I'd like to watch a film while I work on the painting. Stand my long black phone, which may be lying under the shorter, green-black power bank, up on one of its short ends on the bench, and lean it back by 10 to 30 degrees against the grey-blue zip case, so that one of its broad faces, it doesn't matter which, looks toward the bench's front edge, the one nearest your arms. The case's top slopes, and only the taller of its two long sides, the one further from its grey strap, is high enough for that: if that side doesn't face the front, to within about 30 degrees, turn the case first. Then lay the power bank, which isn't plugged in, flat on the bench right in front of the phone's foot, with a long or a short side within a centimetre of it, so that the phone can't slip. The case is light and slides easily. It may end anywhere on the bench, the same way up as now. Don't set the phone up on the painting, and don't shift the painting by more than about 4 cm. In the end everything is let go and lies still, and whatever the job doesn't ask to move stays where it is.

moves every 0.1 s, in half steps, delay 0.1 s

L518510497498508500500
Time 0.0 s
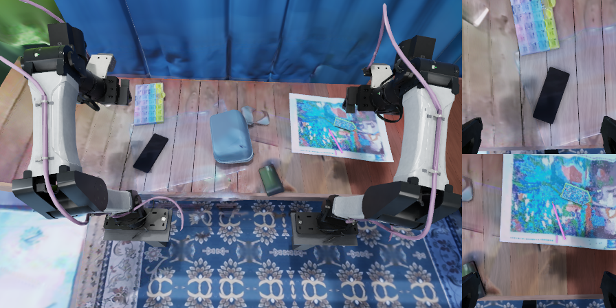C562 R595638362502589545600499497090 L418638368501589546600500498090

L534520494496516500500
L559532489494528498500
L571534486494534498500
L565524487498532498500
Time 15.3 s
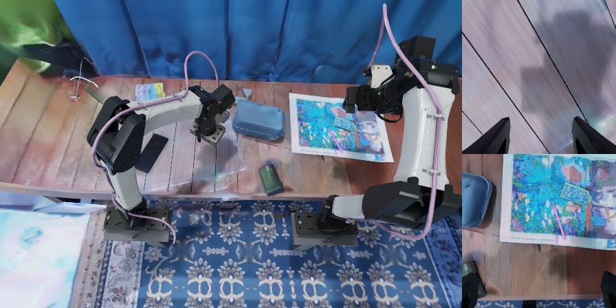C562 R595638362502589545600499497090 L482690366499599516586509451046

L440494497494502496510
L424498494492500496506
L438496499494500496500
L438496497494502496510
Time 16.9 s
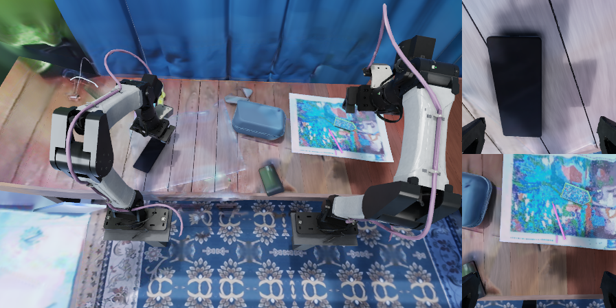C562 R595638362502589545600499497090 L436691367497600504593504464085

L475498489494506496505
L480498491494506494505
L484498493496504494500
L486498493496504494500
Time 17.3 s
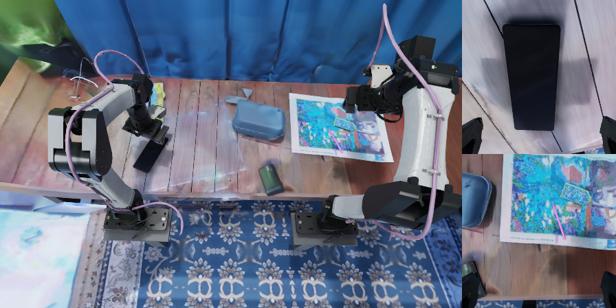C562 R595638362502589545600499497090 L430691366497600502593504465089

L488498493496504496500
L488498493496504496500
L490500495496504496500
L494500496496502496500
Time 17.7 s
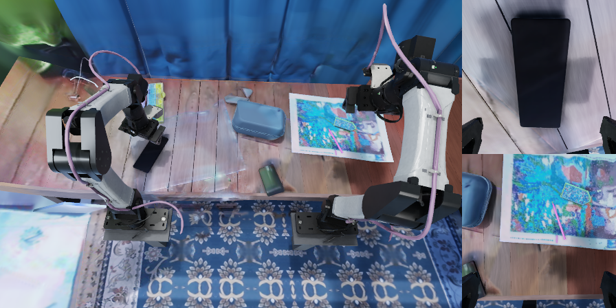C562 R595638362502589545600499497090 L428691366497600501594503465089

L500500496496504494500
L502500496496504494500
L504500496496504494500
L504500498496502496500
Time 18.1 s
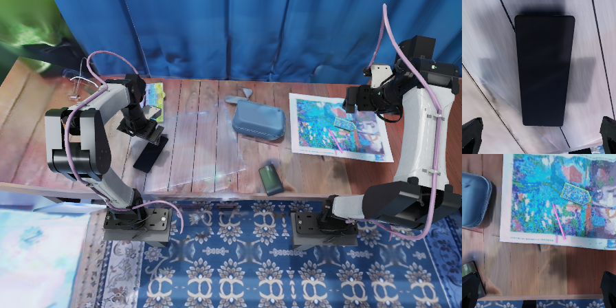C562 R595638362502589545600499497090 L427691366497600501593503465089

L506500498496502496500
L504500498
L504498502
L502496504
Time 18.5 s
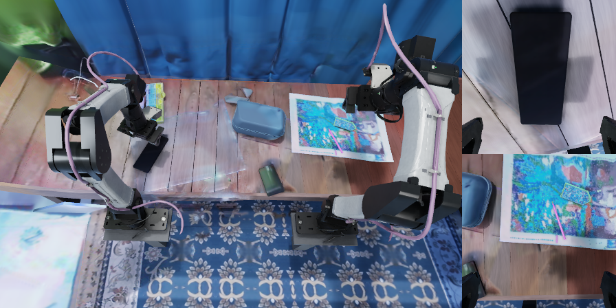C562 R595638362502589545600499497090 L427691365498600499593501464089

L500496504
hold
hold
hold
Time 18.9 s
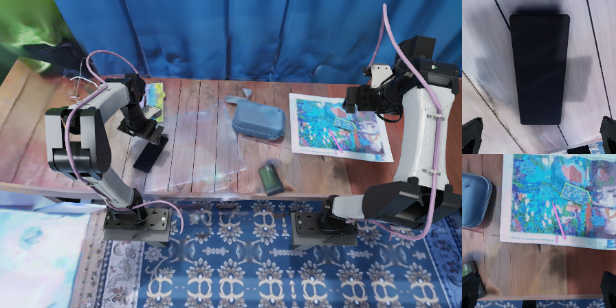C562 R595638362502589545600499497090 L427691365499600499593501464089

hold
L500530502
L500560502
L500578502
L500580500
L500564508
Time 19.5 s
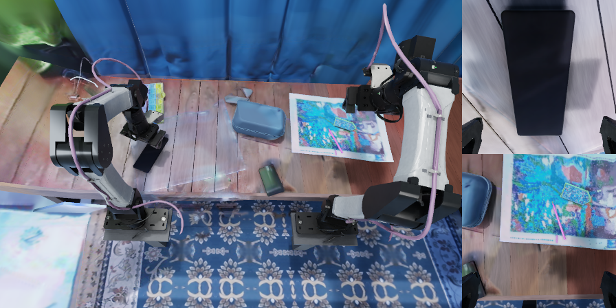C562 R595638362502589545600499497090 L427698365499600496593500464089

L499550512508500500500
L499544510508500500500
L500538504
L500534502
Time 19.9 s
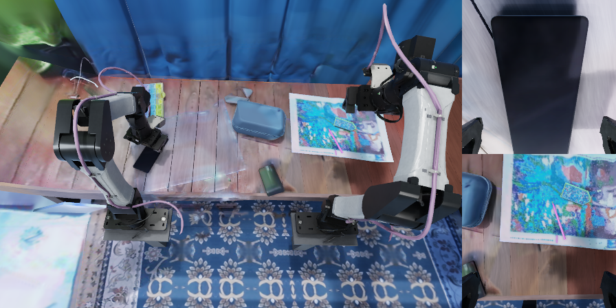C562 R595638362502589545600499497090 L427706366499600498593500464089

L498530500
L498526500
L498526496
L500526494
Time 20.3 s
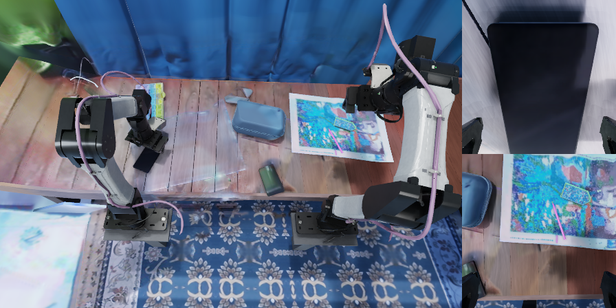C562 R595638362502589545600499497090 L427709367499600500593501464089

L500524492
L500518494
L500514494
L500512492
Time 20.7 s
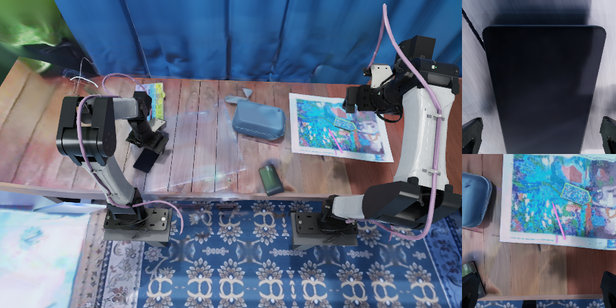C562 R595638362502589545600499497090 L427711367499600500593501464089

L500512492
L501512490
L500508492
L500504496
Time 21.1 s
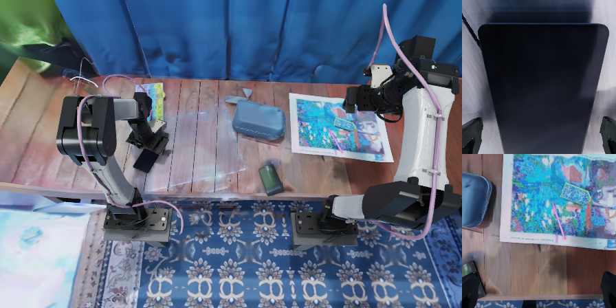C562 R595638362502589545600499497090 L427712366499600500593501464089

hold
hold
hold
hold
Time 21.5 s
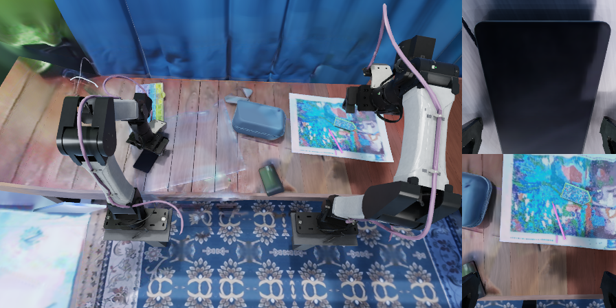C562 R595638362502589545600499497090 L427712366499600500593501464089

L500500498500500500460
L500500498500500500460
L500500498500500500460
L500500498500500500460
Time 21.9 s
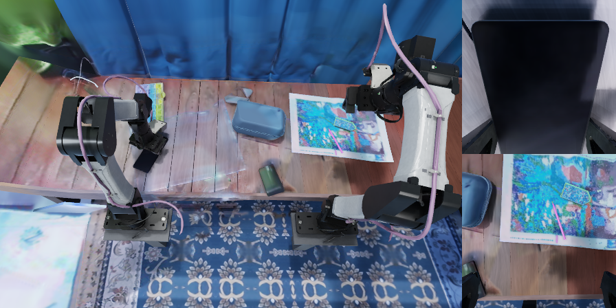C562 R595638362502589545600499497090 L427712366499600500593501464065

L498500498500500500460
L498500500500500500460
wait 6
L500480500
L500462500
L506424500502500500490
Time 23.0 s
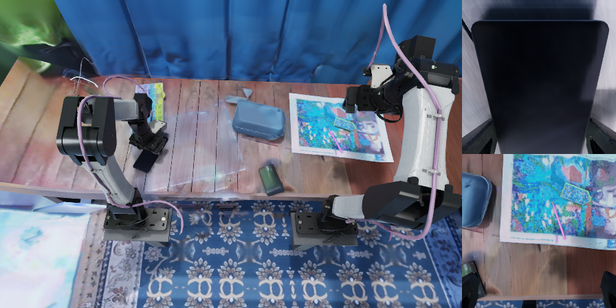C562 R595638362502589545600499497090 L427712366499600499593501464065

L512388505506498498490
L551376521522498495490
L585384524533496490490
L607418516535496488490
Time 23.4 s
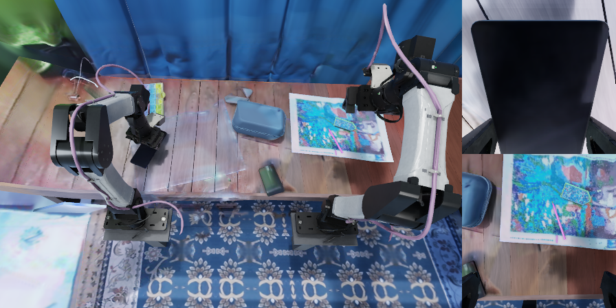C562 R595638362502589545600499497090 L430700366499600505593502463065

L605444515533490484490
L593460519533486484490
L591466525535484484490
L592460535541486484490
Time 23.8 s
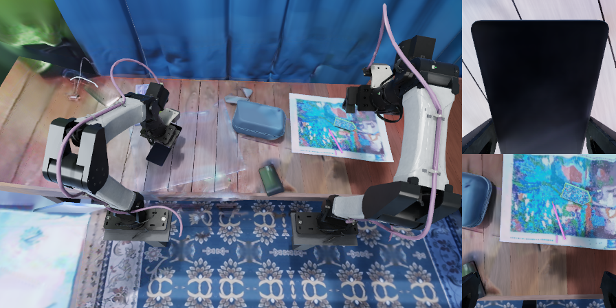C562 R595638362502589545600499497090 L446694365505598517592502462065

L594454541545486484490
L594450547547484482490
L594448549549484483490
L594446549549484481490
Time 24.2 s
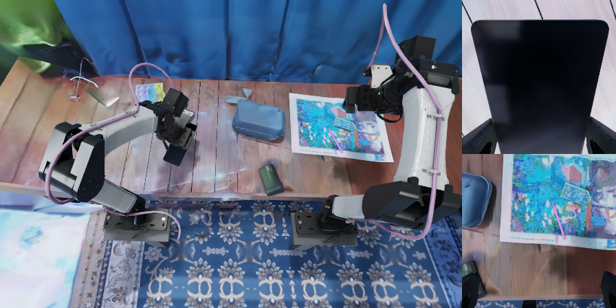C562 R595638362502589545600499497090 L460692366509595530593503462065

L593442551551484481490
L595438553551482479490
L595438553551482479490
L597440553551484479490
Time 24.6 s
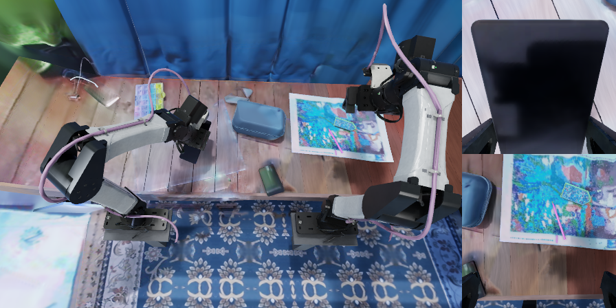C562 R595638362502589545600499497090 L474689368514588546593504464065

L599442551551484479490
L601438553551484477490
L605430554553484473490
L607422558554484471490
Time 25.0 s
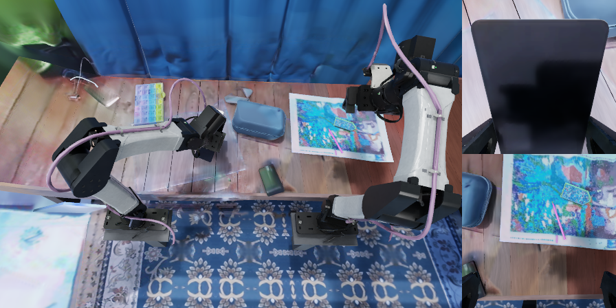C562 R595638362502589545600499497090 L487689369515580558593508465065

L613412558556484469490
L617404558558484467490
L617402556558484465490
L613402552556484465490
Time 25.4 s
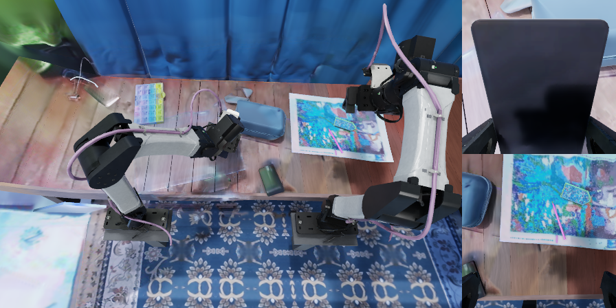C562 R595638362502589545600499497090 L501688372518568571594510467065

L606404550552484465490
L596404545548486466490
L584406538544486466490
L570410534540488470490
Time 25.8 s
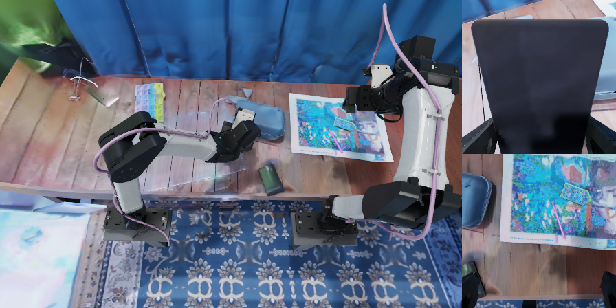C562 R595638362502589545600499497090 L514685375521554581595509470065

L561416529536488472490
L553420527531490474490
L549424523529490475490
L545426520527492475490
